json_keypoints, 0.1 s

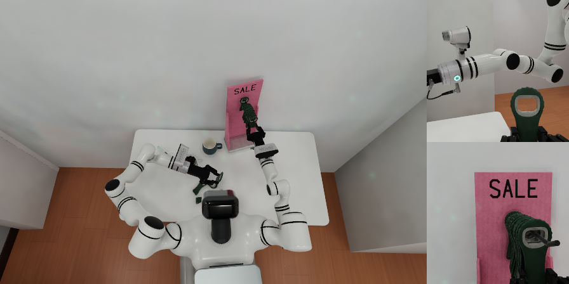R 505 -180 359, 98 19 -12, 19 -98 1, 33. L 257 5 337, -30 -92 -26, -95 31 0, 29. Camera -107 21 1411, 46 0 -89, -3 -100 -1
{"right": {"points": [387.6, -201.8, 373.5, 499.7, -153.7, 359.2, 509.6, -205.3, 359.7]}, "left": {"points": [292.7, 115.7, 367.7, 233.8, 12.8, 336.6, 280.7, -2.2, 336.5]}}

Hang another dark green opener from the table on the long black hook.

{"right": {"points": [390.2, -199.9, 374.4, 500.6, -144.1, 360.8, 513.6, -209.2, 360.7]}, "left": {"points": [287.8, 59.0, 383.1, 239.8, -50.8, 371.2, 258.8, -57.3, 371.1]}}
